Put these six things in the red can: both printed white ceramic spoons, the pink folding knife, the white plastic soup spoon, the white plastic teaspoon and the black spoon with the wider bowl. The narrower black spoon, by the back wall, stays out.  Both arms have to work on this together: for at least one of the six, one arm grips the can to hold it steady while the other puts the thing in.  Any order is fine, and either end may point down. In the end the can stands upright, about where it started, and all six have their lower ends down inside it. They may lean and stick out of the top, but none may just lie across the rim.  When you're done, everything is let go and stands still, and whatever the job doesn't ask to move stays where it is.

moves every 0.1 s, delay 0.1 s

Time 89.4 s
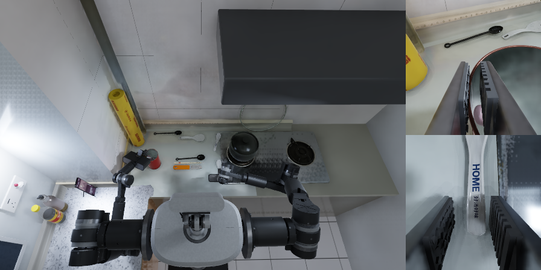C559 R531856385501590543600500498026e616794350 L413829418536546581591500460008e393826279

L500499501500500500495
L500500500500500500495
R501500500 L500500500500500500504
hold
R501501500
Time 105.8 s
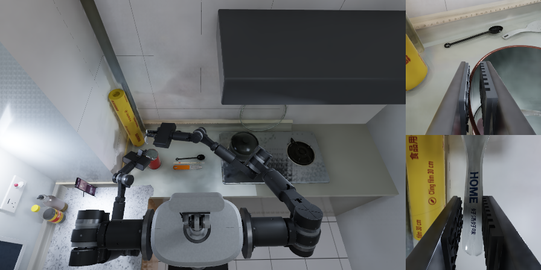C559 R424770415406526524475500403014e568774363 L413829418536546581591500460008e393826279

hold
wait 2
R500507500e499504497
R499526500500499500490e498513491
R499547500e497523484
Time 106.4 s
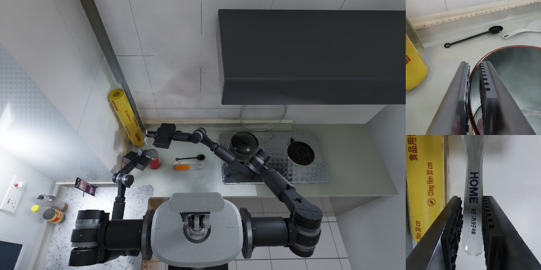C559 R424772415406525524476500403014e568776362 L413829418536546581591500460008e393826279

R500559499e496528479
R501557497e496526479
R501541497e498518485
R500519498e499508493
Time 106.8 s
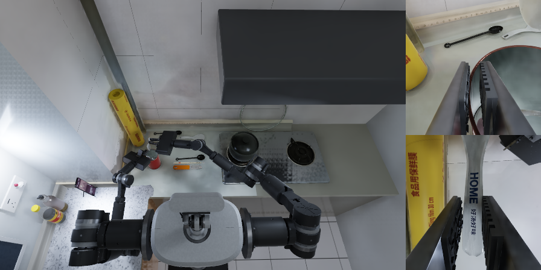C559 R424793415406526523476501403014e566785356 L413829418536546581591500460008e393826279

R500505499
hold
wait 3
R499506500
R498512499
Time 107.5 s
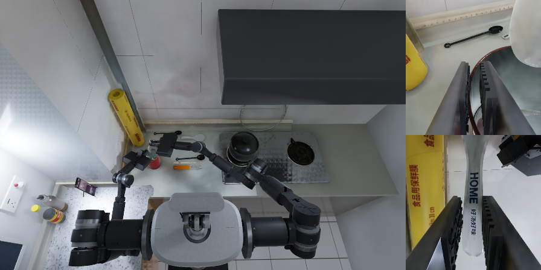C559 R424796415406526523476500403014e566786354 L413829418536546581591500460008e393826279

R498511498
R499511499
R500513500
R500515499
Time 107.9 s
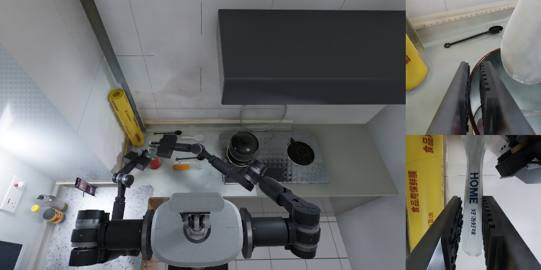C559 R423801414406526523476501403014e565788352 L413829418536546581591500460008e393826279

R500515499
R499515500e499502497
R499515500e499502498
R500515499
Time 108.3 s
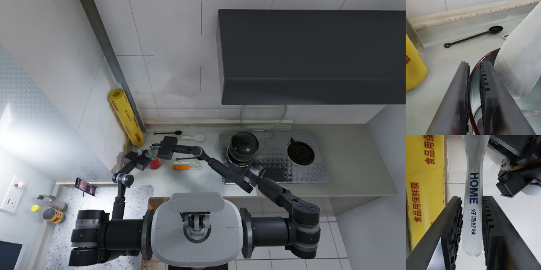C559 R423807415406526523476500403014e563790349 L413829418536546581591500460008e393826279

R500512499
R500513499
R500514499
R500513500
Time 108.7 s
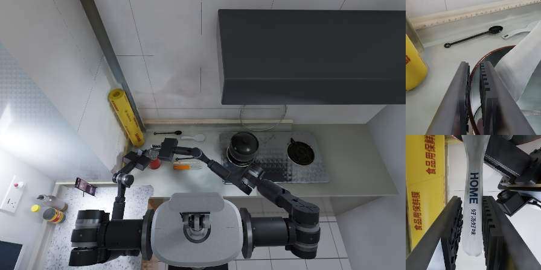C559 R424813415406526524476501403014e562791347 L413829418536546581591500460008e393826279

R499513499
R499514499
R499509499
R499507499
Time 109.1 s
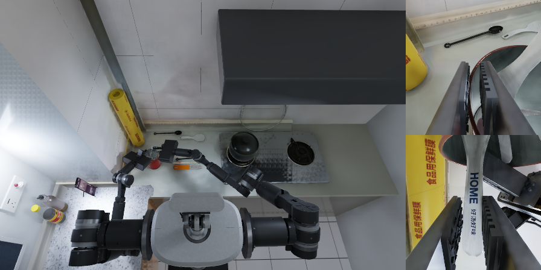C559 R424817415406526524476500403014e560793345 L413829418536546581591500460008e393826279

R500509500
R500510500
R500508499e500499501
R500506499e501499502
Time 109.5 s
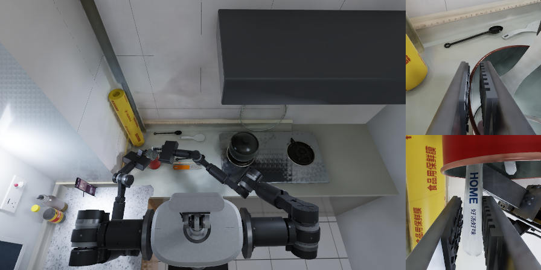C559 R423821415406525524475500403014e558793344 L413829418536546581591500460008e393826279

R500506499
R500503500500501500514
R500502500500501500509
hold
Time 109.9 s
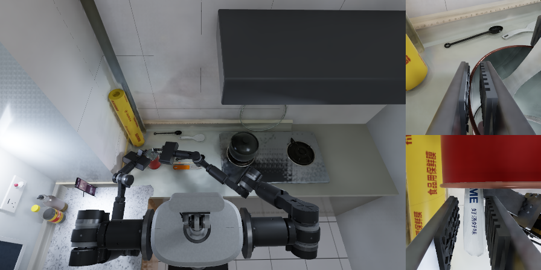C559 R424823415406526524475500403022e558793344 L413829418536546581591500460008e393826279

hold
hold
hold
hold
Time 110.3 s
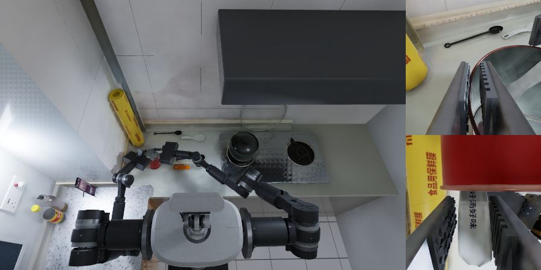C559 R424823415406526524475500403023e559793344 L413829418536546581591500460008e393826279

R504493499
R508486498
R515475496
R521467496
R515479499
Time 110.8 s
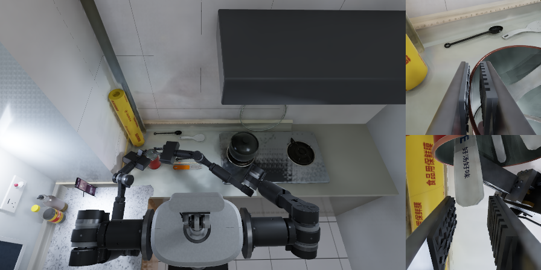C559 R427815412406525524475497403023e566794347 L413829418536546581591500460008e393826279

R506494501e511495509
hold
hold
hold
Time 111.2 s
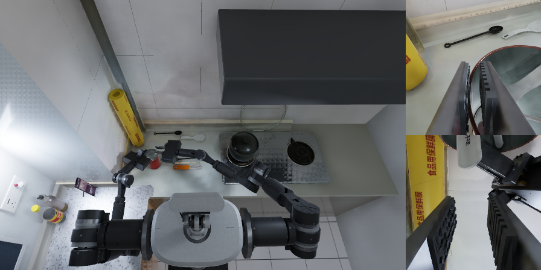C559 R429811411406525524476499403023e572792351 L413829418536546581591500460008e393826279

hold
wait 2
L500500500500500500514
L500500500500500500513
L500500500500500500505
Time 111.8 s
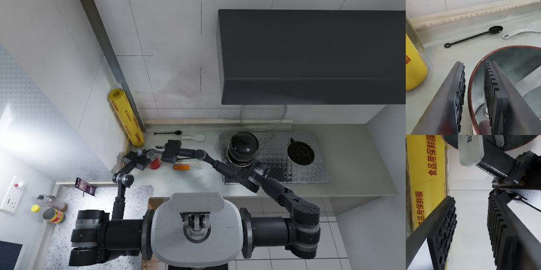C559 R429811412406525524475500403023e572792351 L413829418536546581591500460018e393826279

hold
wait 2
L500492500
L500484500
L500475497500500500505
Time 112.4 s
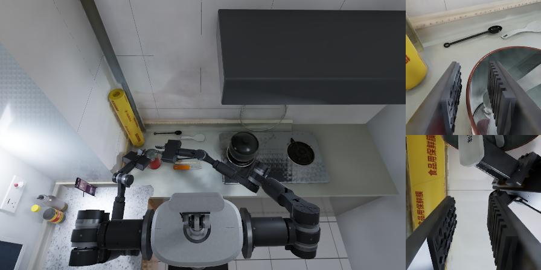C559 R429811412406525524475500403023e572792351 L413827418536547581591499459021e393826279

L500469495500500500505
L496465480501500500518
L492465468502501499516
L494481479501501500505
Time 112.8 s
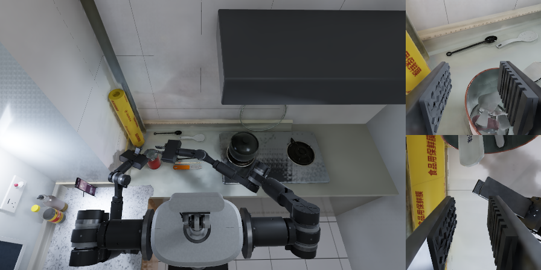C559 R429811412406525524475500403023e572792351 L412814412537546581591499459039e390826281

L496496494e441491493
Le454492497
L496504497500501503500
hold
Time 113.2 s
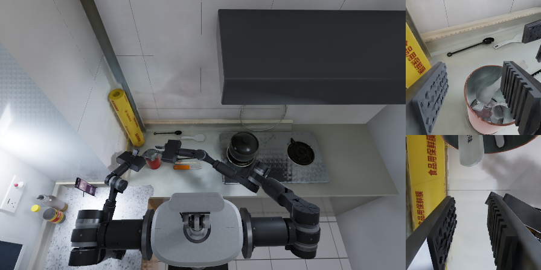C559 R429811412406525524475500403023e572792351 L411811409537546581591499459042e375824277

hold
Le502501501
Le505501501
Le507502501
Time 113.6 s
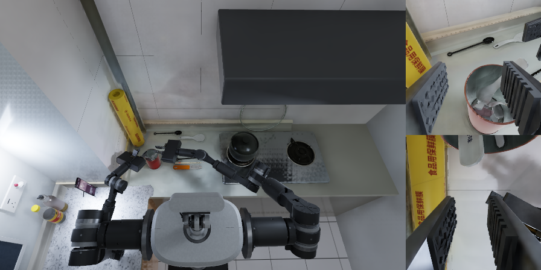C559 R429811412406525524475500403023e572792351 L411811409537546581591500459042e373823277

Le508502501
Le509502501
Le510502501
Le510503501
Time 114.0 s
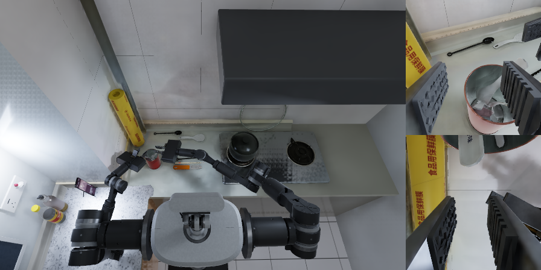C559 R429811412406525524475500403023e572792351 L411811408537546581591500459042e372823277

Le511503501
Le511503501
R502497500 L497500501500500500494
R504493500 L495499502500500500494
R505493501 L494498502500500500489
R504493501 L494498502500500500489
R504494500 L494499502500500500493
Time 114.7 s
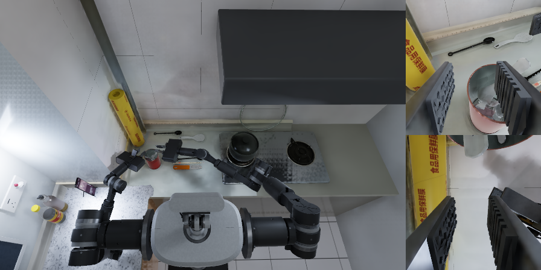C559 R431809412406525524475499403023e574791353 L410811409537546581591499458030e371823277

R503494500 L495499502
R503495500 L495499501
R503495500 L496499501
R503496500 L496499501
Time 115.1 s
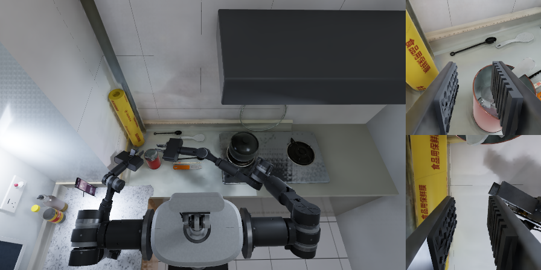C559 R432807412406525524475499403023e576790354 L408811409537546581591499458026e369822278

R502497500 L497499501
R502497501 L497499501
R502497500 L497499501
R502497500 L497499501
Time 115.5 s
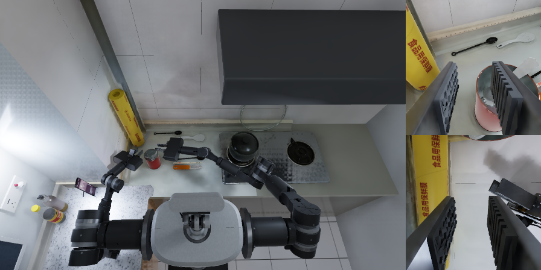C559 R433805412406525524475499403023e577789355 L407810409537546581591499458026e368822278

R501498500 L498499501
R501498500 L498500501
R501498500 L498500501
R501497500 L498500501
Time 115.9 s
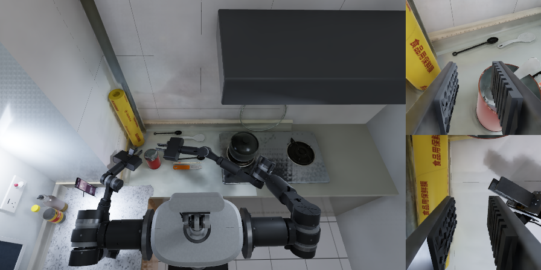C559 R433804412406525524475499403023e578789356 L406810410537546581591499458026e367822278

R502498500 L498499501
R502498500 L498499501
R501498500 L498499500
R501497500 L498499500
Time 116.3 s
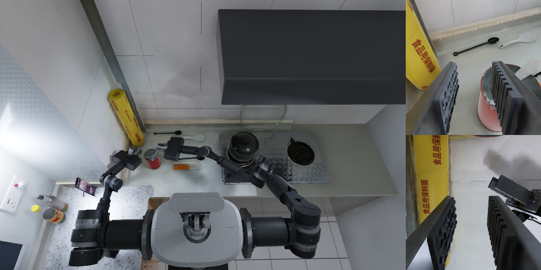C559 R434803412406525524475499403023e579788357 L405810410537546581591499458026e367822278

R501498500 L498500501
R501498500 L498500501
Re503495504
Re502496504
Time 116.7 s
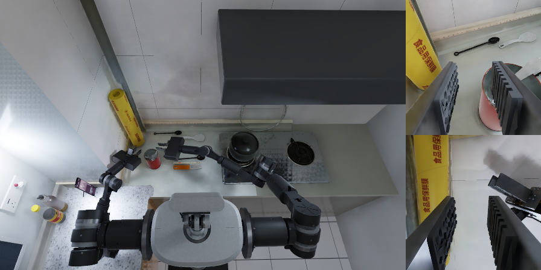C559 R434802412406525524475500403023e580787357 L405810410537546581591499458026e366821278

Le495498501
Le495498501
hold
hold
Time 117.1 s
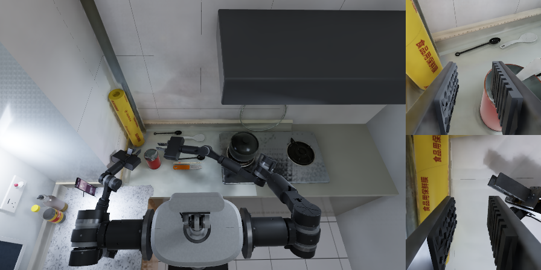C559 R434802412406525524475500403023e580787358 L404810410537546581591499459026e365821278

hold
R500500501501499499500e499500500
R500500501502498498500e497501498
R501500503504497496500e494503497
R502503504507496493500e491504495
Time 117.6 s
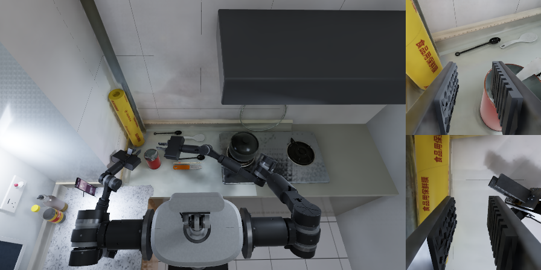C559 R435802413406527523477503403023e580787358 L404810410537546581591499459026e365821278

R504506507508496491500e488505494
R508510511507495489500e486505493
R514516514506496487500e484505492
R521522518505497484500e484505492
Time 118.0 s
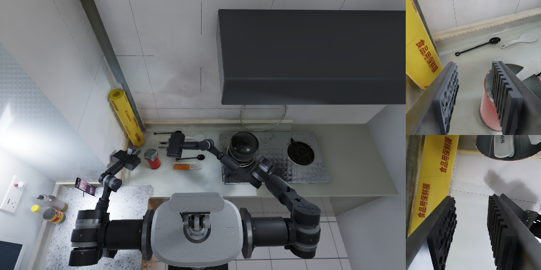C559 R438807416410539520486518403023e575789355 L404810410537546581591499459026e365821278

R528529519504497482500e483505492
R535533518501497481500e482504491
R543538515498498481500e483504491
R549540511495499481500e485504491
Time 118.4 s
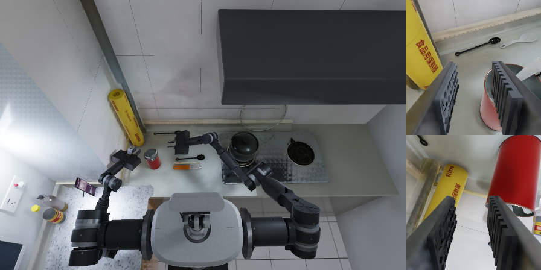C559 R454823425426565519498525403023e568791352 L404810410537546581591499459026e365821278

R552541504492499481500e485503492
R551539498490499483500e486502493
R549535493489499485500e488502494
R545531489489500487500e490502494
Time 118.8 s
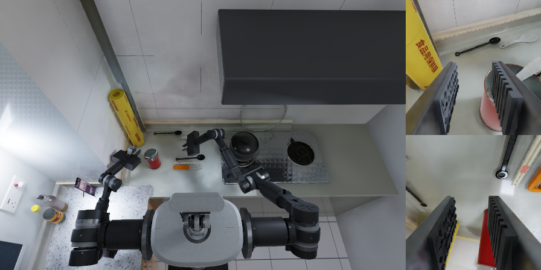C559 R474838426444583510504515401023e563792349 L404810410537546581591499459026e365821278

R537524487490500490500e492502495
R527517488492500493500e495502496
R515509492495500496500e497501498
R505504496e498500499
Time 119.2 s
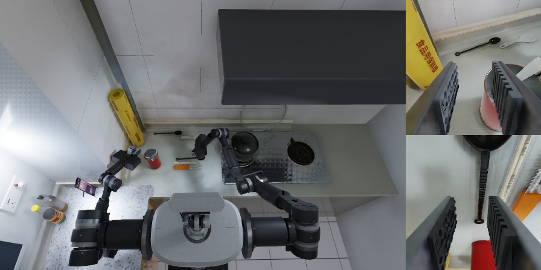C559 R488847422457590499505502400023e560792347 L404810410537546581591499459026e365821278

hold
hold
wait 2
R499511498e500502498
R498531495e500506494
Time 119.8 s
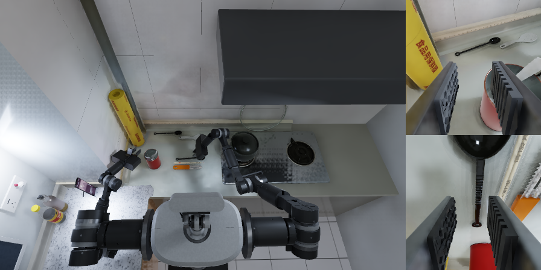C559 R489849422457590498506501400023e560793347 L404810410537546581591499459026e365821278

R498536492e500507493
R499520493e500504496
R500505497
hold
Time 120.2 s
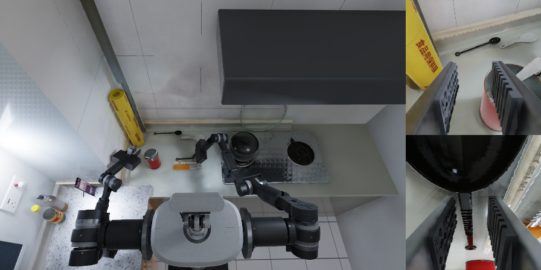C559 R488859419457590497506500400023e560794345 L404810410537546581591499459026e365821278

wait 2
R500501500
R500502500
R500502500
R500503500e510499505
R500503500e512499507
